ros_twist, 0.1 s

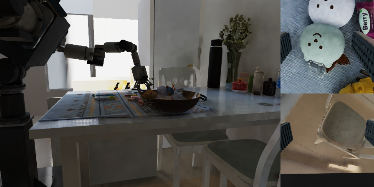R 212 -486 338, 56 -1 -83, 46 -83 32, 76. L 543 83 17, 17 -39 -90, -91 -42 1, 65. Camera 273 -960 214, 22 96 -17, 98 -22 0

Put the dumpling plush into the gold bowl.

right_twist: {linear: {x: 0.000, y: 0.000, z: 0.000}, angular: {x: 0.00, y: 0.00, z: 0.00}}
right_gripper: {position: 0.076}
left_twist: {linear: {x: 0.000, y: 0.000, z: 0.000}, angular: {x: 0.00, y: 0.00, z: 0.00}}
left_gripper: {position: 0.050}
